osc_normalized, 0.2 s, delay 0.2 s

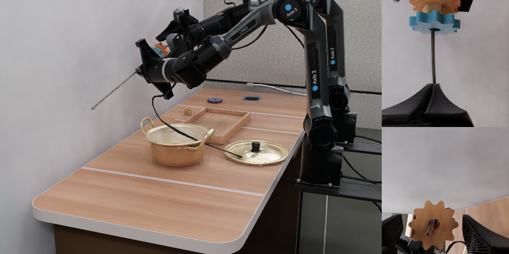R 453 26 253, 58 75 -31, 4 -40 -91, 70. L 467 128 217, 84 -52 -15, -34 -29 -90, 3. Camera -157 1268 484, 37 -87 -31, -92 -39 0

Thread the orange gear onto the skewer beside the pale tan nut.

[-0.133, -0.070, -0.023, -0.026, 0.014, 0.000, -0.45, 0.000, 0.000, 0.000, 0.000, 0.000, 0.000, 1.00]
